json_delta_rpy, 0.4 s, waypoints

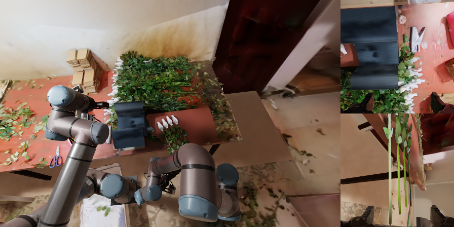R 79 -60 26, 46 -80 -38, 5 -41 91, 87. L 377 361 415, 45 1 -89, 3 100 2, 88. Camera -127 -3 1103, 52 -3 -85, -10 -100 -2

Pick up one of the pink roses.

{"right": {"position": {"x": -4.3, "y": 0.4, "z": -4.5}, "rotation": {"roll": -1.2, "pitch": 0.4, "yaw": 1.7}}, "left": {"position": {"x": 0.0, "y": 0.0, "z": 0.1}}}
